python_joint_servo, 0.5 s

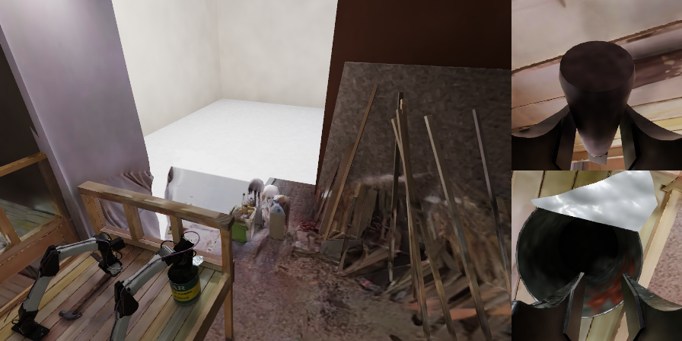R joints -21 116 129 -68 -25 -32, 462 -400 242, 64 20 -74, 31 -95 2, 40. L joints -24 127 113 -78 1 82, 397 134 83, -3 0 -100, -96 29 2, 42. Camera -380 -1108 1363, 84 30 -45, 34 -94 0
right.servo_j([-0.368, 2.032, 2.257, -1.180, -0.429, -0.555])
right.gripper.move(0.040)
left.servo_j([-0.427, 2.216, 1.980, -1.355, 0.013, 1.436])
left.gripper.move(0.042)

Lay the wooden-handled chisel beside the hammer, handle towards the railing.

right.servo_j([-0.222, 1.928, 2.136, -1.188, -0.501, -0.616])
left.servo_j([-0.369, 2.054, 1.888, -1.324, -0.049, 1.210])
left.gripper.move(0.000)
